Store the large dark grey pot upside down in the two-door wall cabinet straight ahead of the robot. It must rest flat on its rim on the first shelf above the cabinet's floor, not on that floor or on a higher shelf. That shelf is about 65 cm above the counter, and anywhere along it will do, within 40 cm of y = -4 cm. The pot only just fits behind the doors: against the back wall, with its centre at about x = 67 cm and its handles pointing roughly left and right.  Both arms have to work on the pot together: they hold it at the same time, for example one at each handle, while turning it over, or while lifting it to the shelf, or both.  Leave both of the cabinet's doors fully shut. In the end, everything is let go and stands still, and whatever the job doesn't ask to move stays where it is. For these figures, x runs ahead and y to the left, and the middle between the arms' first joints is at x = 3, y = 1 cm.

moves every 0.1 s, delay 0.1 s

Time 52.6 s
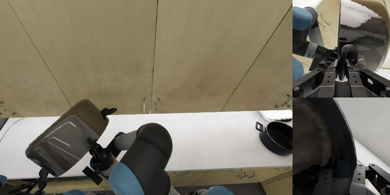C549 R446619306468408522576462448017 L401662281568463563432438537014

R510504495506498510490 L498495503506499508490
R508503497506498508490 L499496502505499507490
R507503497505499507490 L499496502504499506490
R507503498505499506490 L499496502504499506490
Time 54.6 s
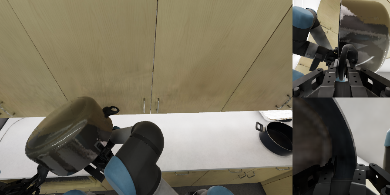C549 R454625304494400504585493448017 L400658284574471560450416522013

R503501500502500503490 L499498501502500502490
R502502499502499502490 L499499501502499502490
R502501499502500502490 L499499501502499502490
hold
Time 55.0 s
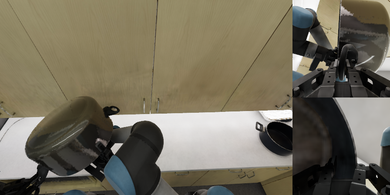C549 R455625304497400502586496449017 L400657284575472560452415520013

hold
hold
hold
L500500500500501501532
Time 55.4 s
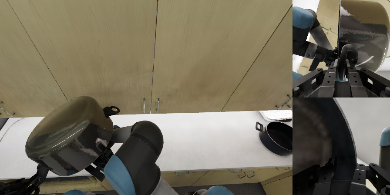C549 R455625304497400501586497448017 L400657284575472560453414519013

L500500500500501500532
L500500500500500500532
L500500500500500500522
L500500500500500500511
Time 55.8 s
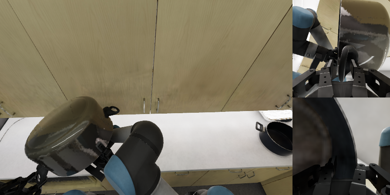C549 R455625304498400501586498448017 L400657284575473560453414520040

hold
hold
hold
hold
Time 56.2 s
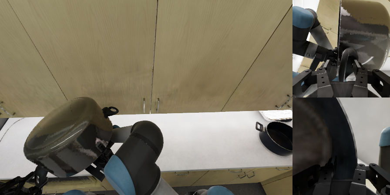C549 R455625304498400501586498448017 L400657284575473560453414520045

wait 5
L495502496
L491504493
R500500500 L487505490
L487504490
R500501500 L487504490
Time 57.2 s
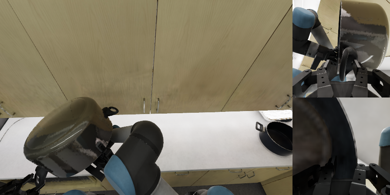C549 R455625304498400501586498448017 L397658282575472560453414520045

L487504490
L487505490
L490503493
R501495501 L492503497500500501500
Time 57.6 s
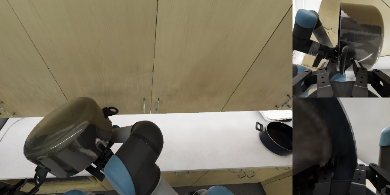C549 R455625304498400501586498448017 L392660278575472560453414520045

R502489502500502501490 L493503500499500503500
R503484503501503501490 L492504500499500504500
R503483503501504501490 L492503500498500504500
R504483503501504501490 L492503501499500504500
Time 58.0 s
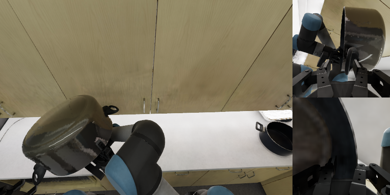C549 R456622305499400501584499446017 L390661278576475560456413521045

R504482502501504501490 L492503501498500504500
R504482502501504501490 L493503501499501504500
R502486501 L495502500
R503487501501502501490 L496501502499500503500
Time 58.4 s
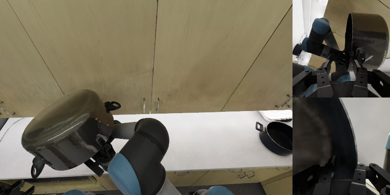C549 R457617306500400500582500442017 L387662278578480560459411522045

R505486500501503501490 L497500504499500503500
R506482500501504501490 L496500506499500504500
R506481500501504501490 L496500507499501504500
R506481500501504501490 L496500507499501505500
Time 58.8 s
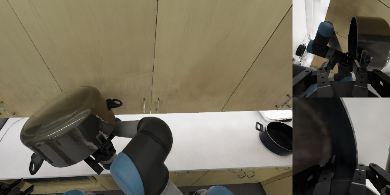C549 R459612306501400499579501439017 L386663279578483560462410523045

R506482500502504502490 L496500507499501505500
R506482500502504502490 L497500506499501504500
R504487500501503501490 L497500504499500503500
R505486499501503501490 L498499505499501503500
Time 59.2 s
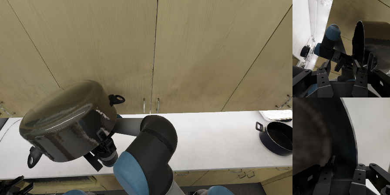C549 R460607307503400497576504435017 L385663281580487559467409525045

R506486498501503501490 L499499507499501504500
R508482497502504501490 L499499509499501504500
R507483497501504501490 L499499508499501504500
R507482498502504501490 L499499508499501504500
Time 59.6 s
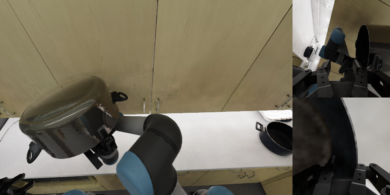C549 R463602306504400496573506432017 L385663283581491558471408527045

R507483498502504502490 L500499508499501504500
R508482498502504502490 L499499508499501504500
R505487497501503501490 L500499506500501503500
R506487497501503501490 L501499506500501503500
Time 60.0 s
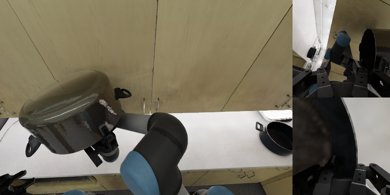C549 R465597306506400494570509429017 L384663286582495557475407528045

R506486497501504501490 L503498507500501503500
R508483497502505501490 L503498509499502504500
R508483497502505501490 L504498509499502503500
R508483496502504501490 L504499509499502503500
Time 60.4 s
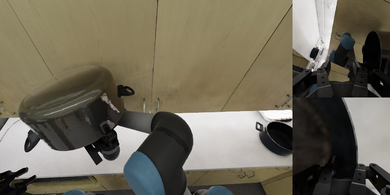C549 R467592305507401492566511426017 L385663288583498556479407529045

R508483496501504501490 L504499508500502503500
R507483496501504501490 L504499508500502504500
R506488497501503501490 L503499506
R506488496501503501490 L505499506499501502500
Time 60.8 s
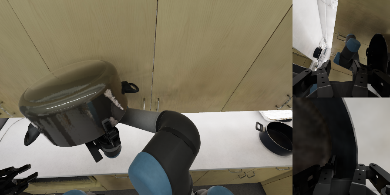C549 R470587305508401490562513423017 L386662291584502554483406530045

R507487496501504501490 L506499507499502502500
R508484495502505501490 L508499508499502503500
R508484495502505501490 L507499509500503503500
R508484495502504500490 L508499508500502503500
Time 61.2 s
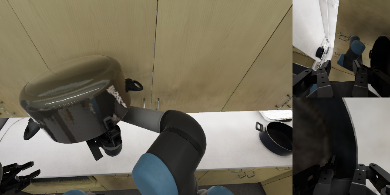C549 R472582304509401488558515420017 L387662294585505552486406531045

R508483495501505500490 L508498509500503503500
R508484496502505500490 L508498508500502503500
R506488496501504501490 L506499506
R506488496501503501490 L507499506500502502500
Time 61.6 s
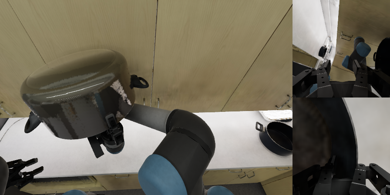C549 R475577302509401486553517417017 L390662297587507549490406531045

R506487496501504501490 L508499507500503502500
R508484495502505500490 L510499509500504503500
R508484495502506500490 L510499508500503503500
R509484495501505500490 L510499508500503503500
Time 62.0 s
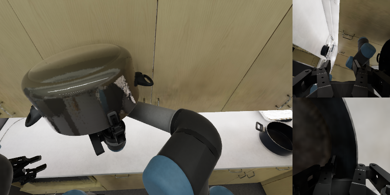C549 R477573301509402484548519415017 L392662299588510546494405532045

R509484495501505501490 L510499508500503503500
R509485495501505501490 L510499509500503502500
R506488496501504500490 L508499506500502502500
R506489497501505500490 L508499506500503502500
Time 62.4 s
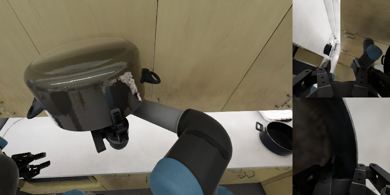C549 R480568300509402482543520412017 L395662302589513543498405532045

R506488496501505500490 L510499506500504503500
R509485495501506500490 L512498508500504503500
R509484495501506500490 L513498508501504503500
R509485496501506500490 L512499508501504503500
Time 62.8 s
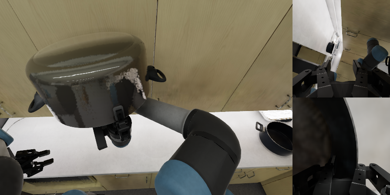C549 R483564299508402480537522410017 L398661305591516539503405532045

R508485496501506500490 L513499508501504503500
R508485495501506500490 L512499508500504503500
R506490496501504500490 L509499505500503502500
R506490496501504500490 L509499504500503502496
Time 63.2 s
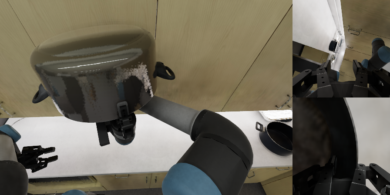C549 R486559298508403478530523407017 L402661308592519534508405531045

R506489496501505499490 L511499504501504502500
R509486494501507499490 L514499506501505503500
R509486494501507500490 L515499506501505503500
R509486495501507500490 L515498506501505503500
